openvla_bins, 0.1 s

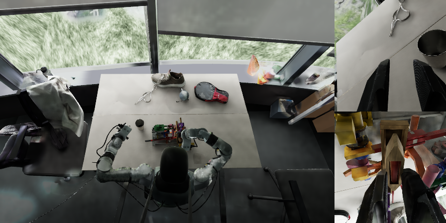R 82 147 1063, -32 19 93, -95 -7 -31, 15. L -250 89 1072, 20 -58 79, 76 60 25, 25. Camera 1154, 2 -46 -89

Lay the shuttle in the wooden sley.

128 129 129 128 128 128 0 128 128 128 128 128 128 81
